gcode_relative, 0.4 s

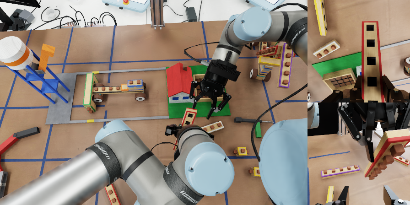R 428 -143 198, -78 40 -47, 39 91 12, 51. L 372 -89 215, 48 1 -88, 20 97 12, 31. Camera 192 -19 828, 41 5 -91, 0 -100 -5

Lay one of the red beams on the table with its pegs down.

T1 G91 G1 X-9.0 Y-21.0 Z-0.2 A-1.5 B-1.0 C-4.6 S51.1
T2 G91 G1 X1.1 Y0.2 Z-13.8 A0.0 B5.4 C1.3 S0.1
